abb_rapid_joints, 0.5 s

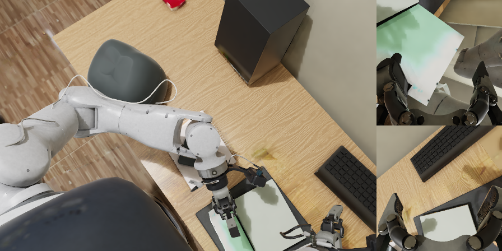R joints -76 -87 87 -125 -91 36 76, 481 -262 203, 78 -13 -62, -41 -85 -34, 120. L joints 52 -65 -38 -101 -12 18 -61, 277 -90 160, -24 -85 -47, -20 -43 88, 100. Camera 210 4 974, 16 21 -96, 80 -60 0
T_ROB_R: MoveAbsJ [-76.0,-87.3,86.8,-125.2,-90.7,36.2,76.0], vmax, fine, tool0;
T_ROB_R: g_MoveTo 120.0;
T_ROB_L: MoveAbsJ [52.0,-64.8,-38.3,-101.3,-12.2,18.2,-61.0], vmax, fine, tool0;
T_ROB_L: g_MoveTo 100.0;

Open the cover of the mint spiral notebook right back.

T_ROB_R: g_MoveTo 120.6;
T_ROB_L: MoveAbsJ [58.2,-61.8,-34.1,-108.0,-2.0,16.8,-57.9], vmax, fine, tool0;
T_ROB_L: g_MoveTo 99.9;
